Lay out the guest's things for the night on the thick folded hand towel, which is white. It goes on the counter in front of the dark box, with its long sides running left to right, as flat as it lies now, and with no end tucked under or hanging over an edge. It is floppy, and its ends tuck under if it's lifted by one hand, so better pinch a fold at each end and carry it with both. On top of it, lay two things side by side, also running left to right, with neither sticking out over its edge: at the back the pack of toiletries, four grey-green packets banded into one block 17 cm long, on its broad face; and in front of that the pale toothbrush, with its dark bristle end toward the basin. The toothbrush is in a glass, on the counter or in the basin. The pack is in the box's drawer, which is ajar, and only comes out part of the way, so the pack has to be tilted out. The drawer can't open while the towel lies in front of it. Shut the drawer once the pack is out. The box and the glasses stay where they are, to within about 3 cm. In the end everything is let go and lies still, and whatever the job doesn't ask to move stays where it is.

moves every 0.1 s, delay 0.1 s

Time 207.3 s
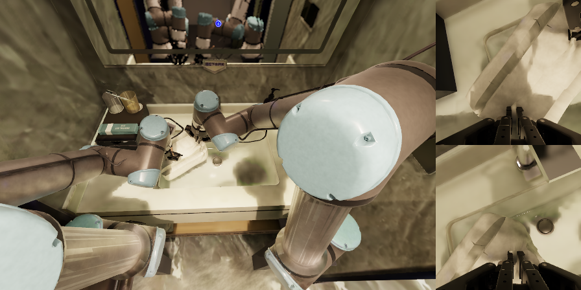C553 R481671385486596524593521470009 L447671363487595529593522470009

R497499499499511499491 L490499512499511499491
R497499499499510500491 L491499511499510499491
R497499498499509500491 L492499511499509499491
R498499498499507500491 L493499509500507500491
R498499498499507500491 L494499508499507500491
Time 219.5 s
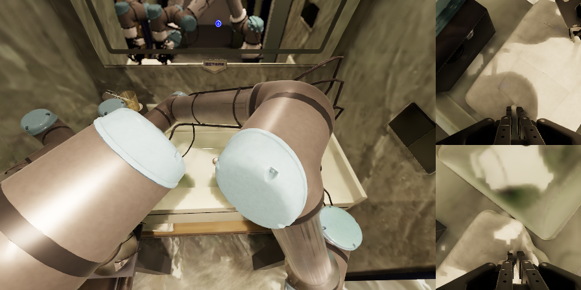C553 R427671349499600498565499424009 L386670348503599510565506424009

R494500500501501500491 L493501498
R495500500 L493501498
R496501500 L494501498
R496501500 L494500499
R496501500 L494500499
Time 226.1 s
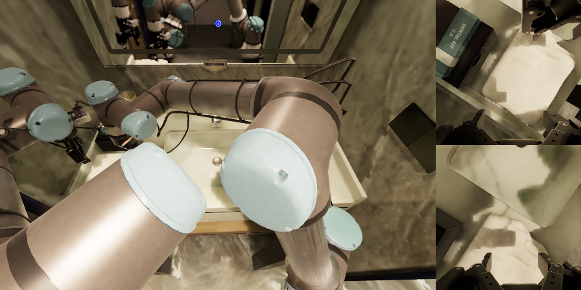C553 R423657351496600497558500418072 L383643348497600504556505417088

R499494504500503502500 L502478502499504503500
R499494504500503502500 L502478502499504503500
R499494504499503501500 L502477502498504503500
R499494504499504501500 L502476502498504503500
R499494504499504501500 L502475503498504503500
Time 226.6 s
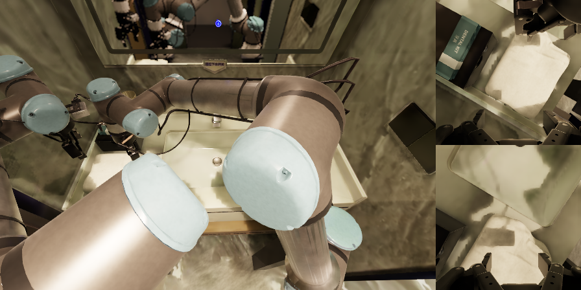C553 R423656352494600497555500416072 L384636349493600503551506414088

R499493504500504502500 L502475503499504503500
R499493504500503502500 L502475503499505503500
R499493504500503502500 L502475503499505503500
R499494504500503502500 L502478502499504502500
R499494504499503502500 L502477502499504502500
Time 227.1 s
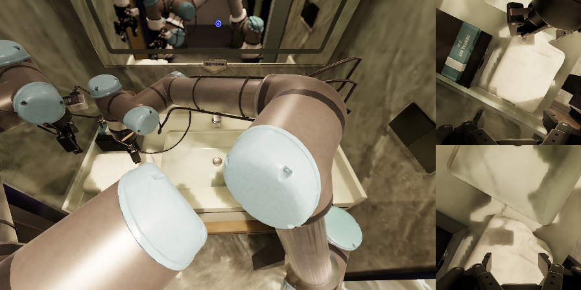C553 R423654353493600496552501415072 L384629350491600502548506412088

R499494504499503502500 L502477502499504502500
R499494504499503502500 L502476503498504503500
R499494504499503502500 L502475503498505503500
R499493504500504502500 L502475503498505503500
R498493504500504502500 L502475503498505503500
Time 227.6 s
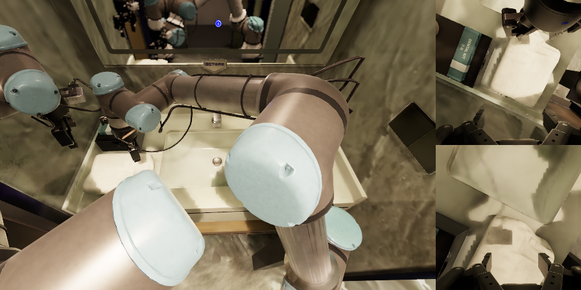C553 R423653354491600496549500413072 L385622350488599501544506410088

R498493504500504502500 L502475503499505503500
R499494503500503501500 L502478503499504502500
R499494503500503501500 L502478503499504502500
R499494504499503502500 L502478502499504502500
R499493504499503502500 L502477502498504503500
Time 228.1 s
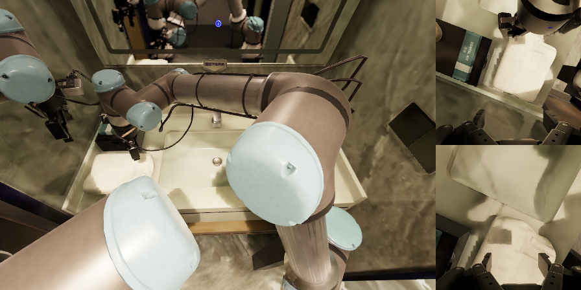C553 R423652355490599496546501411072 L385615351485599500539506408088

R499493504499503502500 L502476502498504503500
R499493504499503502500 L502475503498505503500
R498493504500503502500 L502475503498505503500
R498493504500504502500 L502475503499505503500
R498493504500503502500 L502478503499504503500
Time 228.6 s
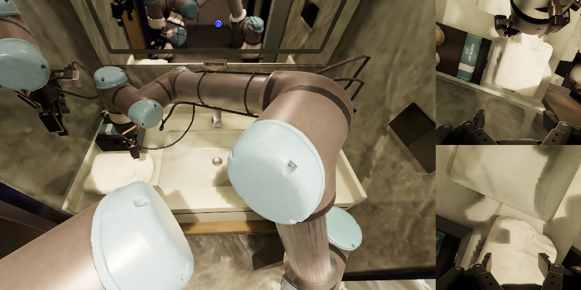C553 R423651356488599495543500410072 L386608351483598499535506406088

R498493504500503502500 L502478503499504503500
R499493504500503502500 L502478503499504503500
R499493504500503502500 L502477503499504502500
R499493505499504502500 L502476503498504502500
R499493504499504502500 L502475503498505503500
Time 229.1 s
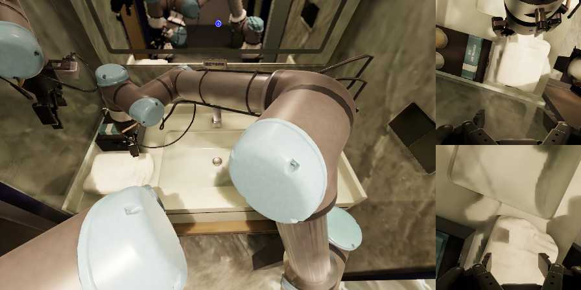C553 R422649358487599495540501409072 L386601352480598499531506405088

R499493504499504502500 L502475503498505503500
R499493504499503502500 L502475503498505503500
R499493504500503501500 L502478502499504502500
R498493504500503501500 L502478502499504502500
R498493504500503502500 L502478502499504502500
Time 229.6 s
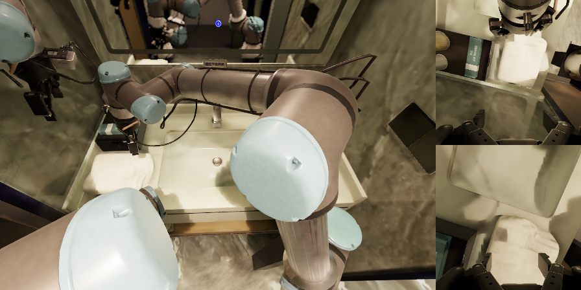C553 R423648359485599494537500407072 L387594353477597499526505404088

R499493504500503502500 L502477503499504503500
R499493504500503502500 L502476503498504503500
R499493504500503502500 L502475503498505503500
R499494504499503502500 L502475503498505503500
R499494504499504502500 L502475503498505503500
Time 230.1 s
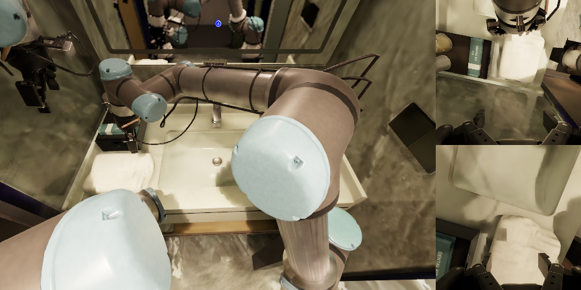C553 R422647360483598495534501406072 L388587353474597498522504403088

R499495504499503502500 L502478503499504503500
R499494504499503502500 L502478503499504503500
R499494504500503501500 L502478503499504503500
R499494504500503501500 L502477503499504503500
R499493504500504502500 L503476503498505503500
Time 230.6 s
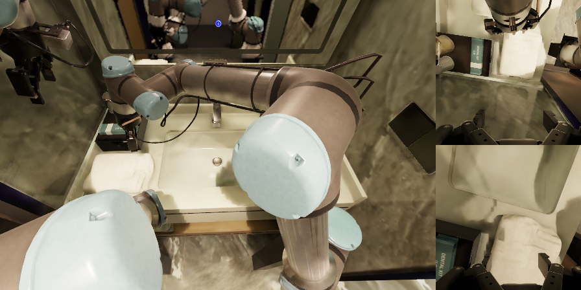C553 R422646361482598494531500405072 L388580354471596498518504402088

R499493504500504502500 L503475503498505503500
R499492504500504502500 L503475503498505502500
R499493504499503502500 L502476503498504502500
R499494504499503502500 L502478503499504502500
R499494504499503501500 L502480502499504502500
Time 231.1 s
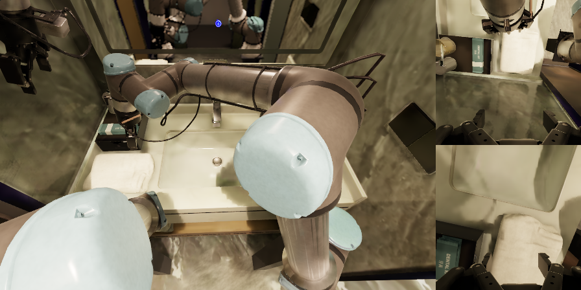C553 R422644362480598495527500404072 L389573355468595498513502401088

R499494503 L502481502499504502500
R499494503500502501500 L502482502499503502500
R499495503500502501500 L501484502499503502500
R499495503 L501485502499503502500
R499495502500502502500 L501486502499503502500
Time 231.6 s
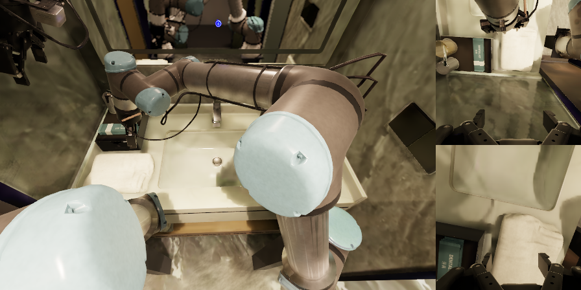C553 R422643363479598494525500403072 L390568355466594498510502400088

R498495502 L501488502
R498495502 L501489502
R499496502 L501490502
R499497501500502501500 L501491502499502501500
R499497501 L501492502
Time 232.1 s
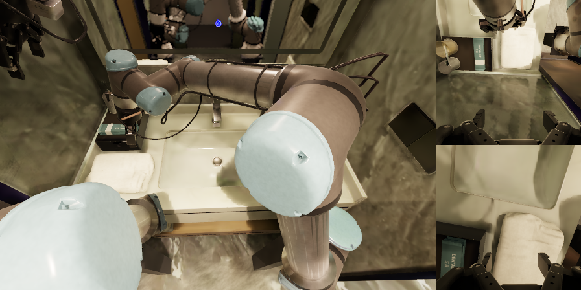C553 R422642364478597495524500403072 L390564356465594498507501400088

R499497501 L501492501
R499497501 L501493501
R500497501 L500494501
R500498501 L500494501500501501500
R500498501 L500495501
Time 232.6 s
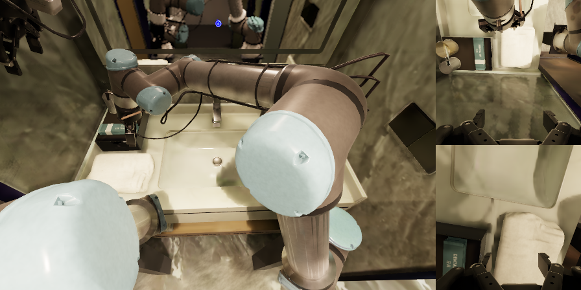C553 R422642364478597495522500403072 L390562356464593498506501400088

L500495501
R500498501500501500500 L501495501
L501495501499501501500
L501496501
L501496501
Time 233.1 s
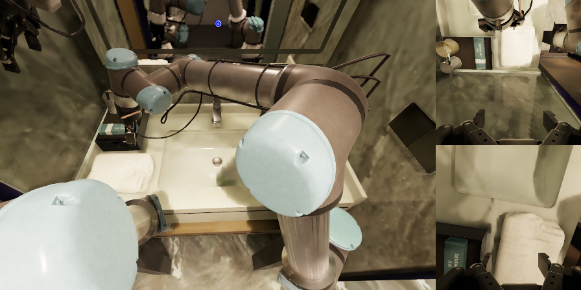C553 R422641365477597495522500402072 L390561356463593499505501400088

R500499501 L500496501
L500496501500501500500
R500500501500501501500 L500495501
L500496501
L500497501
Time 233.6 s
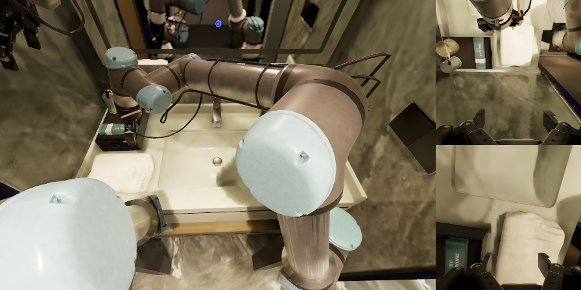C553 R422641365477597495521500402072 L390559356463593498505500400088

L500498501
hold
hold
hold
hold
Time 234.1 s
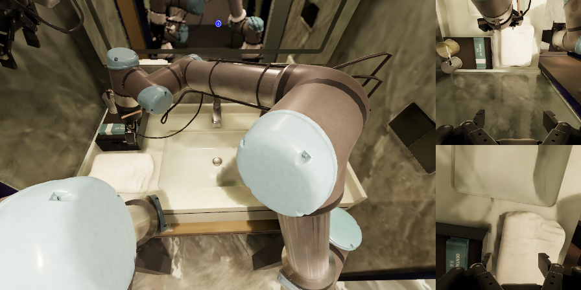C553 R422641365476597495520500402072 L390559356463593499504500400088

hold
R494501507
R479505527500504500500
R461512552499507500500
R445523576499512501500
R437532591499514501500
R440537591500515501500
R452534576500512501500
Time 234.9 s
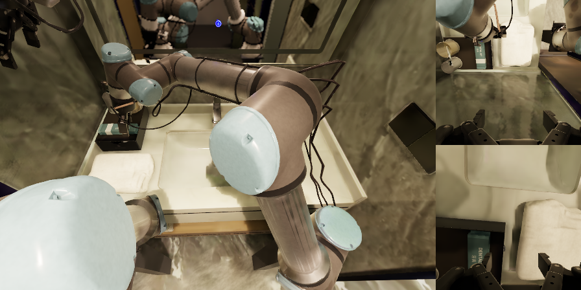C553 R410645381475597497512500401072 L390559356463593499504500400088

R468526552500509501500
R481518532500505500500
R491511517
R496507508
R498505504
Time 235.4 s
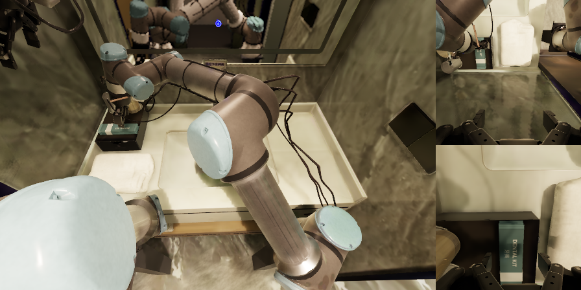C553 R400651396474597499504500400072 L390559356463593499504500400088

R499504502
R500503501
hold
hold
hold
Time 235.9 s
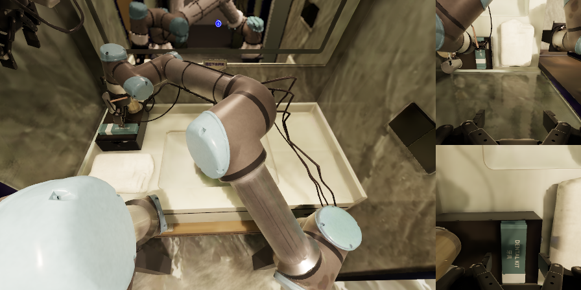C553 R400652397474597499503500400072 L390559356463593499504500400088

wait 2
R499505499500500500492
R498509499500500500492
R496513500500500500492
R495516500
R495517499
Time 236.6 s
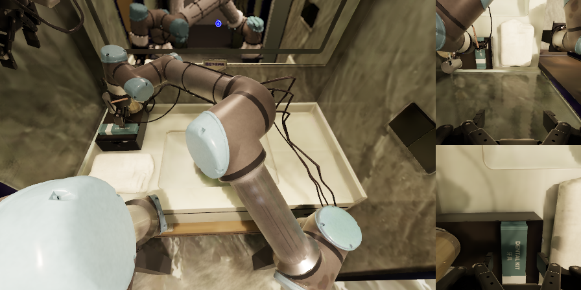C553 R400654397475597499503500400066 L390559356463593499504500400088

R495516499
R496514498
R496513499
R496511499
R496511499
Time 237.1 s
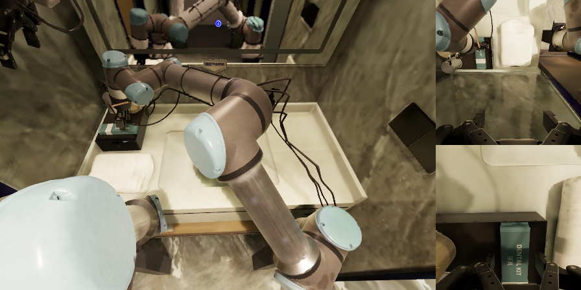C553 R399658397475597499503500400064 L390559356463593499504500400088

R496510499
R496509498
R497509498
R497508498
R497507499
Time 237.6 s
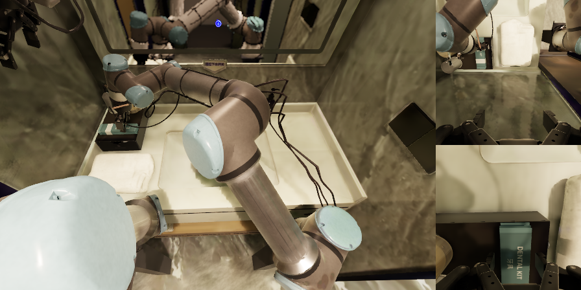C553 R398661397475597499503500400064 L390559356463593499504500400088

R497507499
R498506499
R498505499
R498505499
R498505499
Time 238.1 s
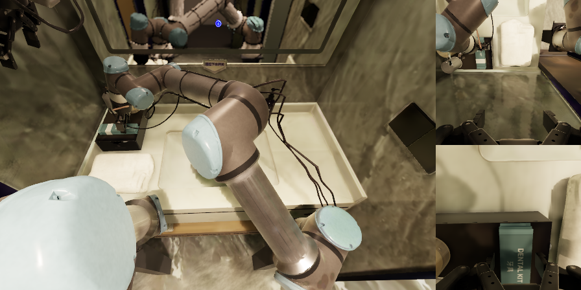C553 R398663397475597499503500400064 L390559356463593499504500400088

R498505498
R498505498
R498505498
R497505499
R497505499
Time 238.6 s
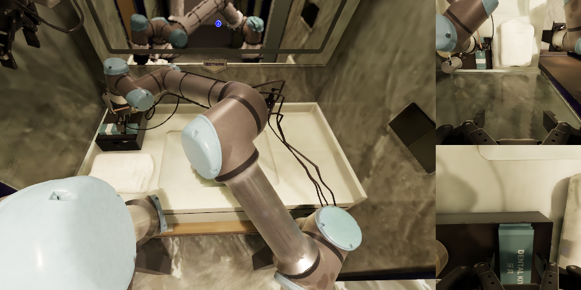C553 R397664397475597499503500400064 L390559356463593499504500400088

R497505499
R497504499
R498502499
R498501499
hold
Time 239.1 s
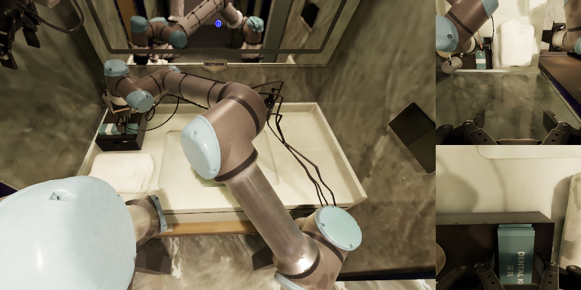C553 R397666397475597499503500400064 L390559356463593499504500400088

hold
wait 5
R500499501500500500460
R500499501500500500460
R500499501500500500460
R501499500
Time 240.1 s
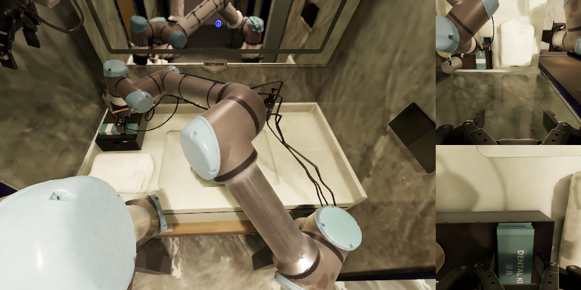C553 R397666397474597499503500400060 L390559356463593499504500400088

R501500500500500500460
R501500500500500500460
R501500500500500500460
R501500500500500500460
hold
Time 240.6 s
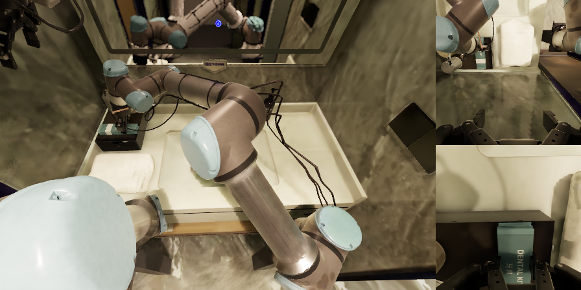C553 R397665397474597499503500400042 L390559356463593499504500400088

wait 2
R502482496
R502464492
R502465492
R501469494
R499479496
R499487498
R499492499
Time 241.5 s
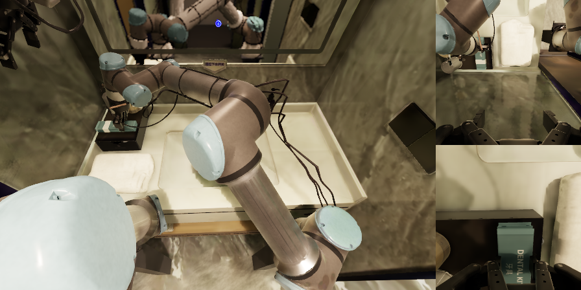C553 R397658395475597499503500400042 L390559356463593499504500400088

R499494500
R499497500
hold
hold
hold
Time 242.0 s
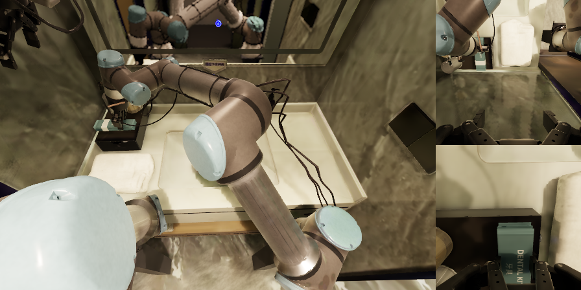C553 R397656395474597499503500400042 L390559356463593499504500400088

R500502500
R500502500
R500502500
R501502500
R501502500
R501502500
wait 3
R501501495
R502502481
R505504461
R508503438
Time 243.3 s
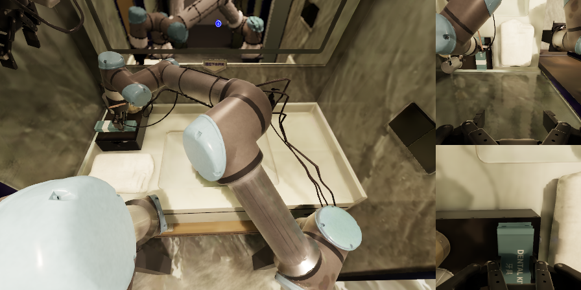C553 R397658394475597499503500400042 L390559356463593499504500400088

R514504419
R521507407
R526508404
R528508411
R524506430
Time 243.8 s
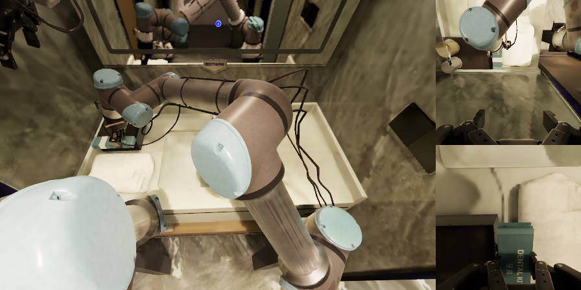C553 R402660371475597499503500400042 L390559356463593499504500400088

R517503452
R510501472
R505499485
R502498493
R501498497
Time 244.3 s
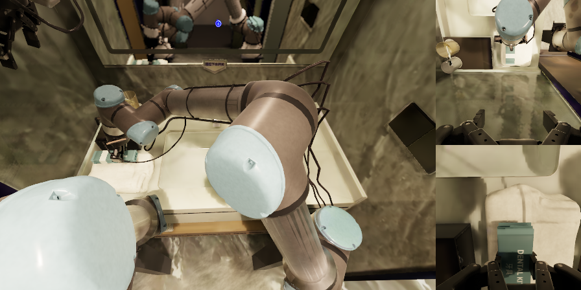C553 R407662356475597499503500400042 L390559356463593499504500400088

R500497498
R500498499
R499498500
hold
hold
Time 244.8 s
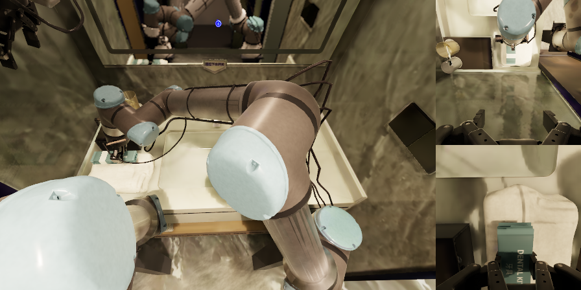C553 R407661356474597499503500400042 L390559356463593499504500400088

hold
R500502500
R500505500
R500508500
R500510500
R501512499
R501512499
R501512499
R501511499
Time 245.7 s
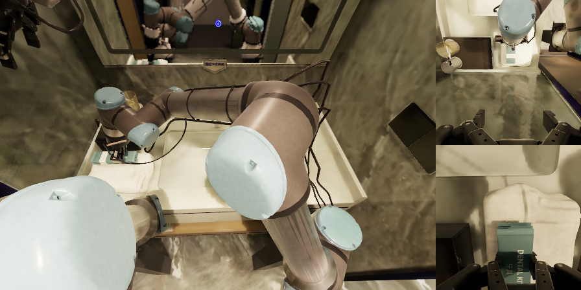C553 R407662356474597500503501400042 L390559356463593499504500400088

R501510499
R501510499
R501509499
R501509500
R501509500
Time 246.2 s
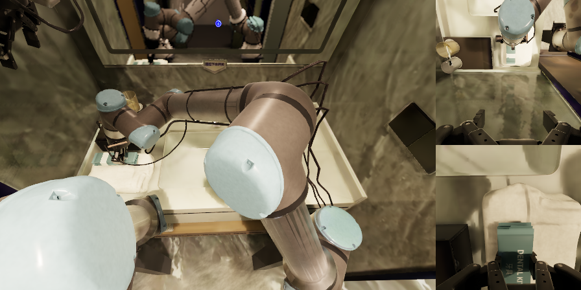C553 R407664356474597500503501400042 L390559356463593499504500400088

R501509500
R501508500
R501508499
R501508499
R501508499
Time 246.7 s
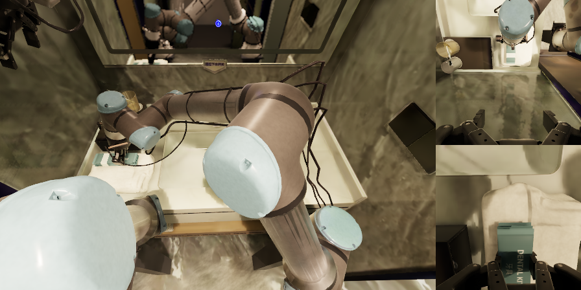C553 R407666356474597500503501400042 L390559356463593499504500400088

R501508499
R501508499
R501507499
R501506500
R501506500
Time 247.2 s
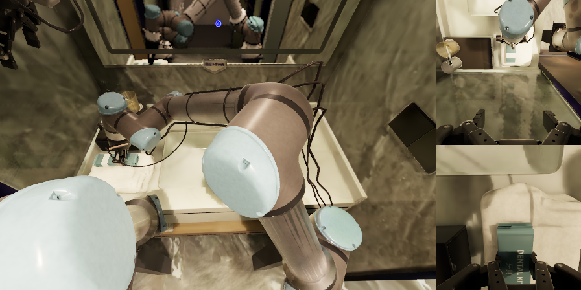C553 R407667356474597500503501400042 L390559356463593499504500400088

R501505500
R501504500
R501503500
hold
hold
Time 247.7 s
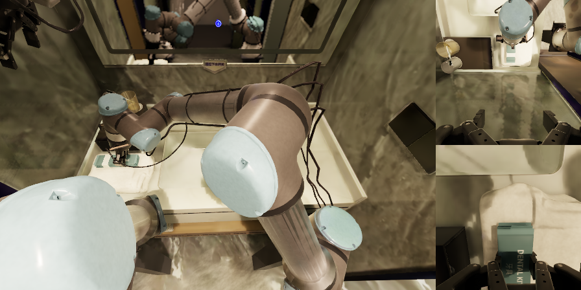C553 R407668356474597499503500400042 L390559356463593499504500400088

hold
hold
hold
R500499500500500500522
R500498500500500500522
R500498500500500500522
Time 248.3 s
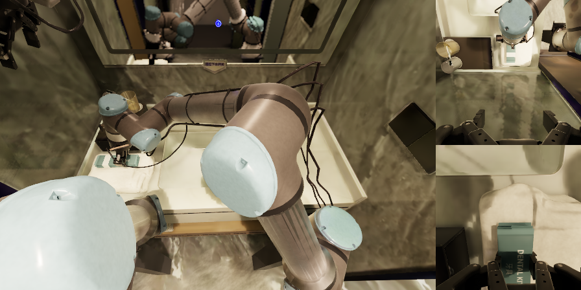C553 R407668356475597499503500400042 L390559356463593499504500400088

R500497500500500500522
R500495500500500500522
R499492500500500500507
R499476500
R499460500
